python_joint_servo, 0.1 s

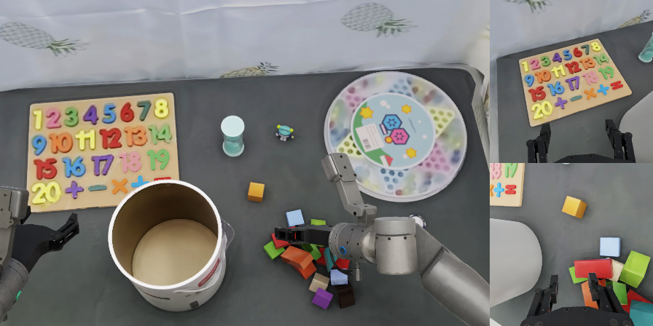R joints 24 41 -49 -100 102 40 -33, 428 -70 89, 36 50 -79, 16 -87 -47, 39. L joints 9 26 -18 -115 -10 56 -32, 463 329 195, 77 -21 -61, -26 -96 0, 72. Camera 135 41 1149, 38 -4 -92, -10 -100 0
right.servo_j([0.420, 0.717, -0.848, -1.738, 1.779, 0.694, -0.584])
right.gripper.move(0.039)
left.servo_j([0.156, 0.454, -0.319, -2.011, -0.176, 0.981, -0.567])
left.gripper.move(0.072)

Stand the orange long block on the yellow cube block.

right.servo_j([0.232, 0.775, -0.767, -1.882, 1.867, 0.467, -0.659])
right.gripper.move(0.036)
